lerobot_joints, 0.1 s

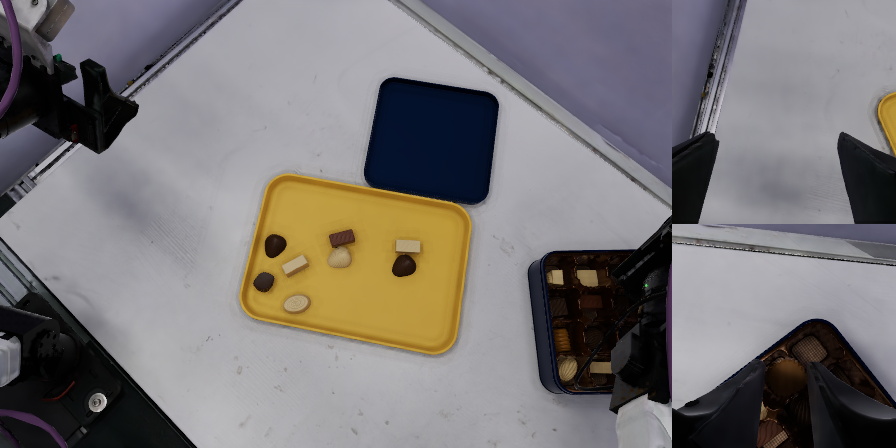R joints 11 132 107 -10 5 3, 616 -192 104, 82 8 -56, 10 -100 0, 30. L joints 28 58 52 -27 14 9, 293 421 223, 84 17 -51, 20 -98 0, 86. Camera 247 -6 762, 19 20 -96, 68 -73 -2
{"right_j1.pos": 11.4, "right_j2.pos": 132.1, "right_j3.pos": 107.3, "right_j4.pos": -9.6, "right_j5.pos": 5.1, "right_j6.pos": 3.3, "right_grip.pos": 34, "left_j1.pos": 27.9, "left_j2.pos": 57.6, "left_j3.pos": 52.1, "left_j4.pos": -26.7, "left_j5.pos": 14.0, "left_j6.pos": 8.6, "left_grip.pos": 100}

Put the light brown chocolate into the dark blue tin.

{"right_j1.pos": 10.4, "right_j2.pos": 133.0, "right_j3.pos": 107.5, "right_j4.pos": -4.5, "right_j5.pos": 10.6, "right_j6.pos": 5.7, "right_grip.pos": 22, "left_j1.pos": 27.9, "left_j2.pos": 57.6, "left_j3.pos": 52.1, "left_j4.pos": -26.7, "left_j5.pos": 14.0, "left_j6.pos": 8.6, "left_grip.pos": 100}
